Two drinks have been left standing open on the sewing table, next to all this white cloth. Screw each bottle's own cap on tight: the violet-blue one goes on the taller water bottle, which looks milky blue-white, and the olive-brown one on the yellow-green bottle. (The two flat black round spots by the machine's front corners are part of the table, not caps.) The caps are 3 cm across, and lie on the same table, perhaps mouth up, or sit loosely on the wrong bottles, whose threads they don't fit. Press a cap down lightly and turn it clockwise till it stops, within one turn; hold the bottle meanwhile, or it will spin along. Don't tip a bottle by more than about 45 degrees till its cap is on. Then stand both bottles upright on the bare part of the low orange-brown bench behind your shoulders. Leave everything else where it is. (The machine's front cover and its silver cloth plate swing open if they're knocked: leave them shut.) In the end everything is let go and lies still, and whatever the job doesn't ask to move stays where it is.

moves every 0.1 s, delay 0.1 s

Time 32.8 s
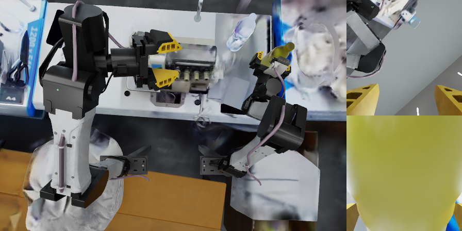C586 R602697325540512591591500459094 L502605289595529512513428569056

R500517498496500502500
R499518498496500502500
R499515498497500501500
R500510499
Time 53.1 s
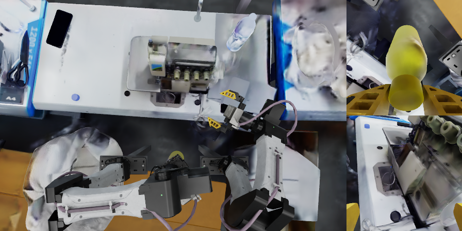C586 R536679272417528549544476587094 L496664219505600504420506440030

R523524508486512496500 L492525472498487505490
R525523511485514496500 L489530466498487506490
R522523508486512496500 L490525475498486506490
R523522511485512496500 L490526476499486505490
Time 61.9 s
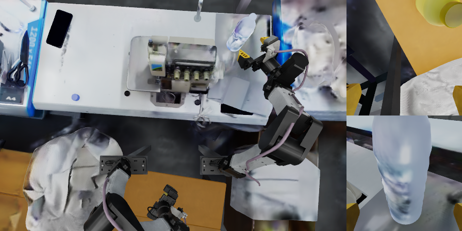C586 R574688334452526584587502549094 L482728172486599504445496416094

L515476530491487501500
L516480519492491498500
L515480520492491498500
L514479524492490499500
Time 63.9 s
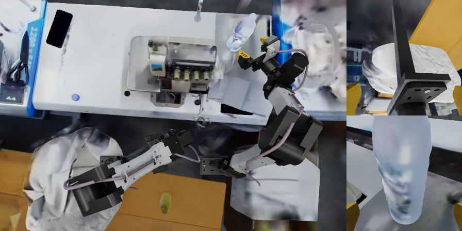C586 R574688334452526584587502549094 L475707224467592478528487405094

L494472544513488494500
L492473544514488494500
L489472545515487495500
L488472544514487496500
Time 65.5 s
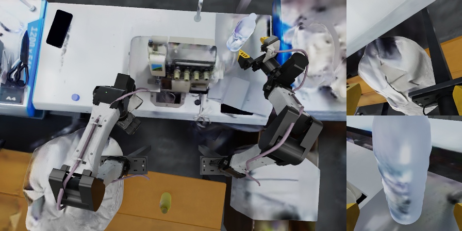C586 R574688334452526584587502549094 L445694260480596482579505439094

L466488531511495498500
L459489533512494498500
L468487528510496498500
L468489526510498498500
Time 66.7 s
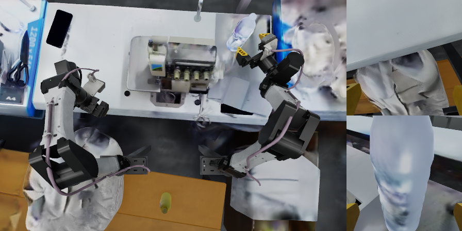C586 R572689337452521585587497550094 L413699274492599486591502458094

R491506515501502505500 L462490526511497498500
R490506517501502505500 L456492528511496497500
R490508513499502506500 L463490524510497498500
R492507511499502505500 L468489523510498499500
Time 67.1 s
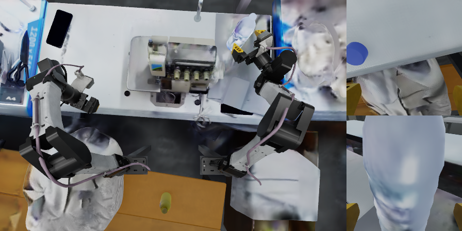C586 R569690342451516586586497550094 L402702278497599488593499463094

R494505509499502504500 L471487522511498500500
R495504509499502504500 L471487521510498500500
R495504508499501504500 L473486519510498501500
R495504507499501503500 L476486518509498501500
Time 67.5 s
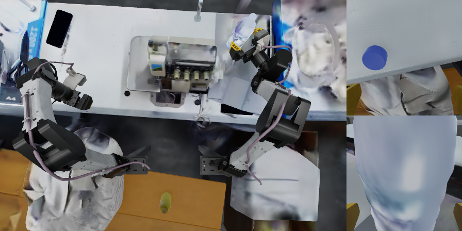C586 R567691344450513586586499550094 L396704281500599490594497466094

R496504505499502503500 L479485516509499501500
R496503505499502503500 L480485515509499501500
R496504505499502503500 L481484514508499502500
R496505505498501503500 L481484514508498502500
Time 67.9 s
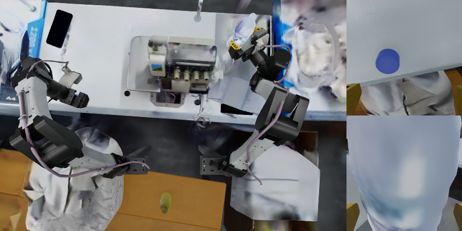C586 R567691346450511586586499550094 L392705283501600491594496467094

R496504505498501502500 L480484514508498502500
R496503504 L482484512508498502500
R496502503 L485483510508499502500
R497503502498501502500 L488483510507500502500
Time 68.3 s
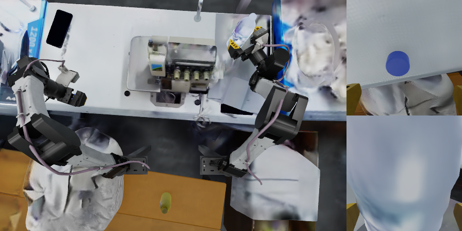C586 R566692347450511586586499550094 L390706285502600493595496469094

R497503502498501502500 L489482510507500502500
R498504502498502502500 L489482510507500502500
R498504502498501502500 L489483509507499502500
R498503502 L491485507506499502500
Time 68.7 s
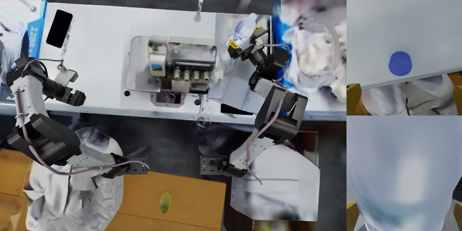C586 R566692347450511586587500550094 L388704286502600495595497469094

R499501501 L495489504504500502500
L497491503503500502500
L498492503503500502500
L499492502
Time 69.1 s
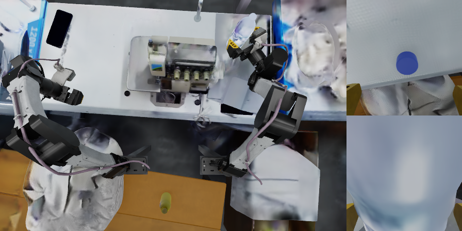C586 R566693347451512586587502549094 L387703286502600497595497469094

L499493501
L499495501
hold
hold
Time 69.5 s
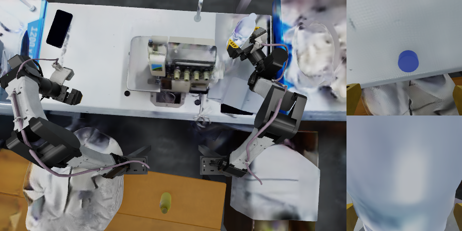C586 R566693347451512586587502549094 L387701287500600499595499469094

hold
R500500500500500500460 L500507499500500500463
R500500500500500500460 L500513499500500500463
R500500500500500500460 L502519497499500499482
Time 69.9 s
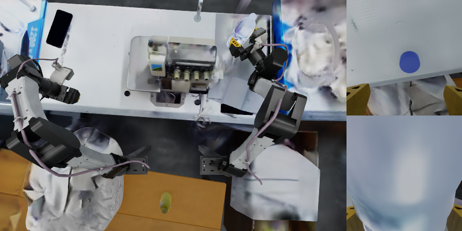C586 R566693347451512586587502549070 L386701288499600500595501469066

R500500500500500500460 L505524493497500498500
R500500500500500500460 L506527492496500497500
R500500500500500500460 L506528492496500497500
R501491498 L506530491495500497500
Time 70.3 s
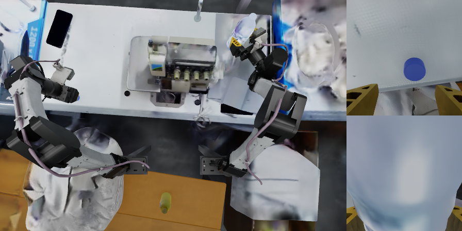C586 R566693347451512586587502549067 L386705289497600502595503469057

R501483497 L507530491495500496500
R502478496 L507529490494500496500
R502477495 L507527490494500496500
R502474495503500499490 L507527490494500496500
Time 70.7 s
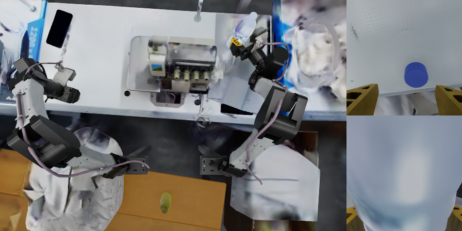C586 R566693347451514586587504549067 L386707289497600503595504469057

R503470495504500498490 L507527490494500496500
R503467494505500498490 L507527490494500496500
R503465494506500498490 L508527490494500496500
R503463494506500498490 L507526490494500496500
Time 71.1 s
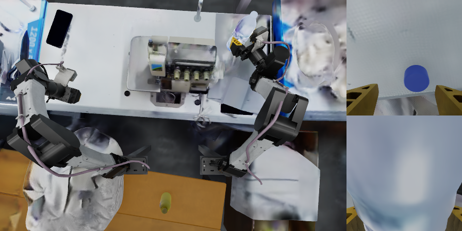C586 R566692347451516586587506548067 L385709289497600504595504469057

R503460493507500498490 L507526489494500495500
R503457493508499497490 L508526489494500495500
R503458494508499497490 L508525490494500496500
R502458495509499497490 L508523490494500496500
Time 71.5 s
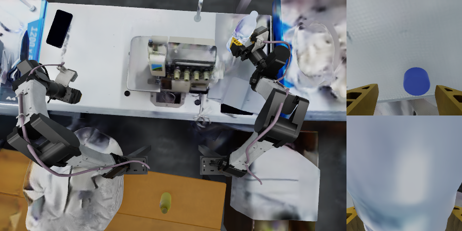C586 R566692346451518586587508548067 L385711289497600504595504469057

R502458496510499497490 L507522490494500496500
R502458496510499496490 L508522490494500496500
R502458496510499496490 L508522490494500496500
R502458496510499496490 L508522490494500496500
R502461497510499497490 L506517492495500496500
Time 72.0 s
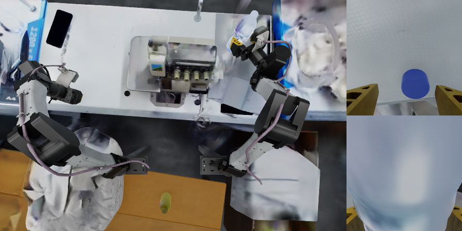C586 R566690346451517586587508548067 L386713288498600502595502469057

R502471497508499497490 L503509496497500498500
R501484497504499499490 L501502499
R500495498
hold
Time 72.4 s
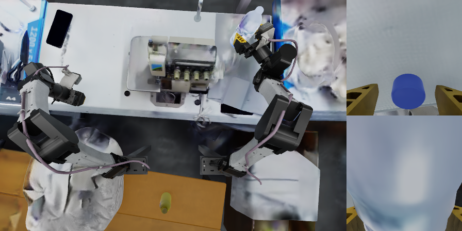C586 R566681346451512587587502549067 L387716286500600499595499469057

hold
hold
hold
R501495486500500498490 L501500500500500500460
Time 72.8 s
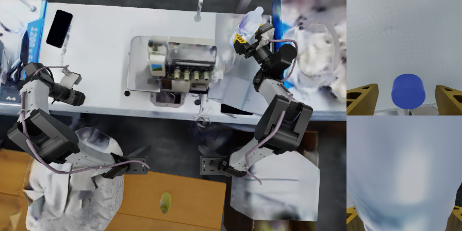C586 R566681345451512586587502549067 L387716286500600499595499469057

R502490472500501496490 L501500500500500500460
R503487472500501495490 L502500499500500500465
R504481471502501493490 L502500499500500500472
R503481468502500492490 L502500499500500500472
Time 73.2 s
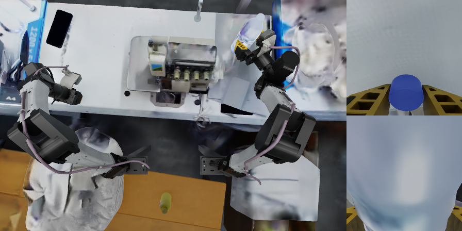C586 R567679337452515587588502548067 L387716286501600498595499469029

R502488471501500493490 L501499500500500500472
R502488470502500492490
R502489468501500492490
R501492471500499493490
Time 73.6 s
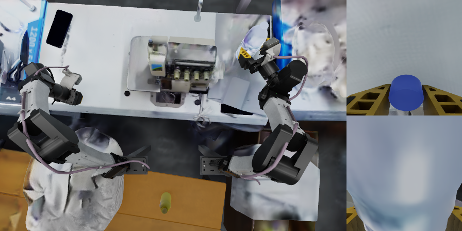C586 R568674327455517588589496546067 L388716286501600498595499469029

R500489471502499493490 L500487500
R499488467501498492490 L500475500
R498493470500498494490 L498471504
R497491470502497493490 L499460510505497503490
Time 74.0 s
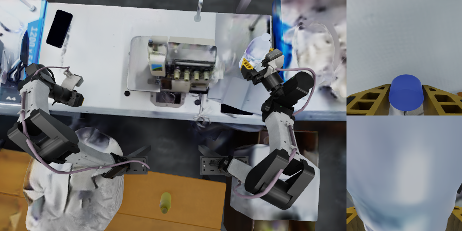C586 R569668314458521588589491545067 L390715283505600493595494469029

R495492468502497493490 L505451509506495503490
R494497471500497495490 L506453508507494504490
R492496473501495495490 L515458510507491503490
R490497474501495496490 L526463506506487501490
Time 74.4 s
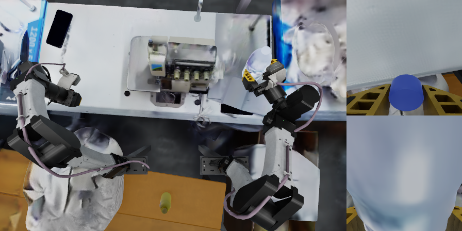C586 R568665305459522589588485544067 L392706282505600493596494473029

R489499471501494496490 L534465502505485499490
R491500481501495498490 L525473502505487500490
R489500482501494498490 L527477498503486498490
R485503479500493499490 L531478495502485497490
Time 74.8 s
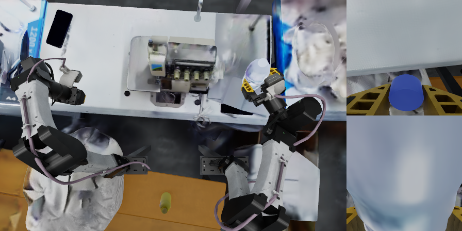C586 R566662296459522588587480546067 L400698282505600496598494483029

R482503473500493499490 L539475493502483496490
R486502482501493499490 L528477498504487498490
R484502483502492499490 L528477498503486498490
R481506482501491501490 L532478495502485497490
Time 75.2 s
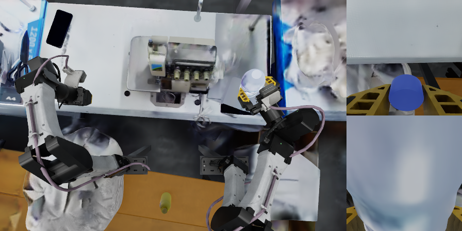C586 R562660288456522587584476549067 L411692280509599497599490497029

R476508477500490502490 L540476493502483496490
R481505484500492502490 L529479496503486497490
R479506487501490502490 L529479496503485497490
R475509488500489503490 L532479494501484496490
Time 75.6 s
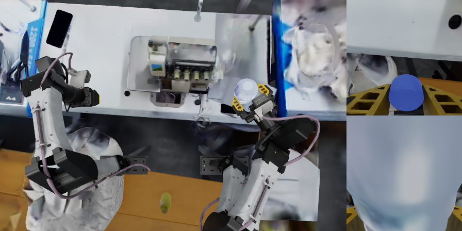C586 R556661282452521585581474552067 L420687278513599498599488508029

R468514485499487504490 L540476492501483496490
R474511489499489504490 L528480496502486497490
R473511490498488504490 L528480495502485497490
R472513490497487503490 L532480492501484496490
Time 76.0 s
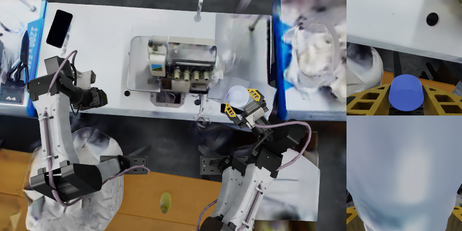C586 R550662278447519582577471557067 L430682276516599499597485520029

R467515488497485503490 L540476491501483495490
R475513491497488503490 L529481494502486496490
R476513492497488503490 L528481494502484496490
R474514492496487502490 L532480492501483496490
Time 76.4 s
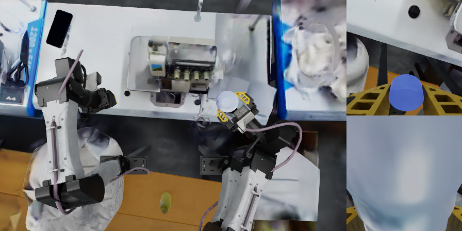C586 R542664275439519577571470564067 L440677274519598501593481532029

R470517491495484501490 L539476490500482495490
R478513494496488501490 L528481493501485496490
R480514495496488500490 L527480495501484496490
R478516495495488500490 L531477494501483496490
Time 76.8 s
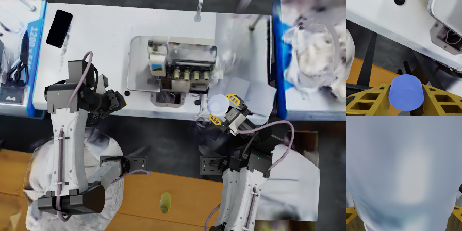C586 R535666272431520570563469571067 L450672271522597502588479544029

R475519494494486500490 L538472492502482495490
R482518496494490501490 L527474497504485496490
R484519498493490500490 L527473497504484496490
R483519499493489498490 L530473495502483496490
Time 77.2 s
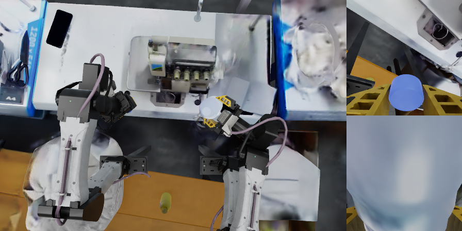C586 R529669271424521562555468578067 L460668269525597504581477554029

R479519499493487497490 L537470493502481495490
R485513500495490498490 L525475496503484496490
R485509501496489498490 L525474495502483496490
R484509501496488498490 L528473494502482495490
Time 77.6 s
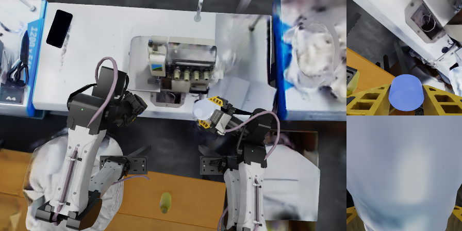C586 R525675270420527554546470584067 L471663266527596506573475563029

R480509501496486497490 L535470493502481495490
R485502503499489498490 L523476496503483496490
R485501504499489498490 L523476498503482496490
R483502504498487498490 L526475498503481497490
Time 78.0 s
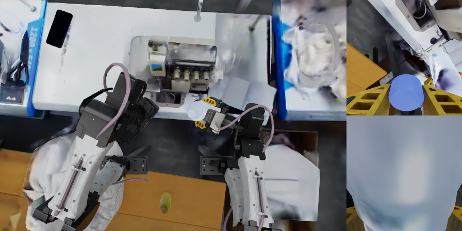C586 R520679269417532545537472588067 L481657263531595508564474572029

R481504503497486498490 L531471498504481496490
R485503503498488499490 L522478501503483497490
R487502502499490499490 L518483503502483498490
R487501502498490500490 L517484504503485498490
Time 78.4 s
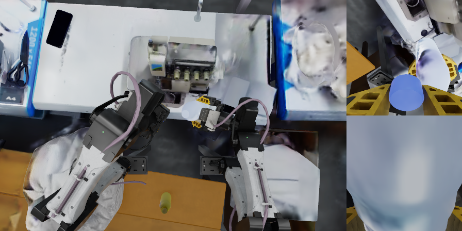C586 R517681269414536537528472592067 L490651260532594512554472579029

R486500502498490500490 L517483503503487498490
R487500502497491501490 L514484504503488498490
R489499502497492501490 L511486505504490499490
R490499502497492502490 L509488504504491499490
